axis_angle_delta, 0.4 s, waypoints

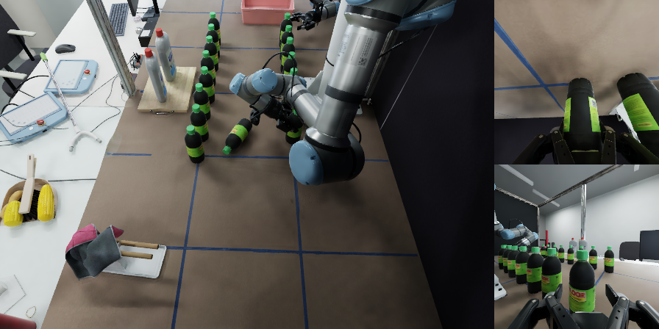R 165 -449 119, 85 52 -4, 52 -85 0, 88. L 197 294 97, -78 8 -62, -11 -99 1, 66. Camera 381 1143 993, 2 -58 -81, -100 -2 0

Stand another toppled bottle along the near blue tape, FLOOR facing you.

right position: 0.0 0.0 0.0; gripper: 8.8
left position: 0.1 -0.1 -0.1; rotation: 0.85 0.36 0.39 0.6; gripper: 2.5
